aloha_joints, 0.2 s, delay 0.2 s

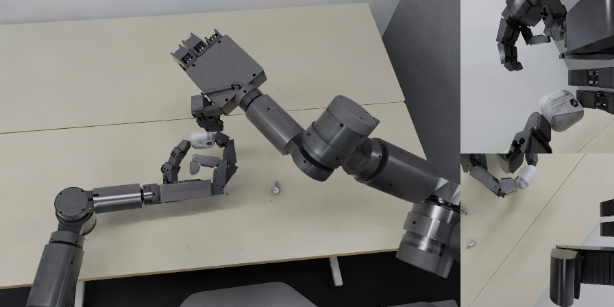R joints -53 108 -153 90 146 55 31, 535 22 267, 20 0 -98, -98 -3 -20, 124, tips -60 -28 152, -102 -168 146, -78 -190 142, -6 -90 64. L joints -104 -85 -77 74 -88 -75 27, 497 55 150, 98 -6 17, -10 -97 23, 44, tips -56 84 127, -69 145 128, -37 150 126, -11 105 32. Camera 58 47 887, 48 -6 -88, -12 -99 0
[-1.822, -1.478, -1.352, 1.290, -1.541, -1.304, 0.464, 0.34, -0.056, 0.084, 0.127, -0.069, 0.145, 0.128, -0.037, 0.150, 0.126, -0.011, 0.105, 0.032, -0.920, 1.883, -2.663, 1.577, 2.554, 0.958, 0.539, 1.00, -0.060, -0.028, 0.152, -0.102, -0.168, 0.146, -0.078, -0.190, 0.142, -0.006, -0.090, 0.064]

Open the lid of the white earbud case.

[-1.822, -1.478, -1.352, 1.290, -1.541, -1.304, 0.464, 0.33, -0.057, 0.084, 0.127, -0.069, 0.145, 0.128, -0.037, 0.150, 0.126, -0.011, 0.105, 0.032, -0.943, 1.895, -2.670, 1.556, 2.523, 0.938, 0.552, 1.00, -0.060, -0.028, 0.152, -0.102, -0.169, 0.146, -0.079, -0.190, 0.142, -0.006, -0.090, 0.064]
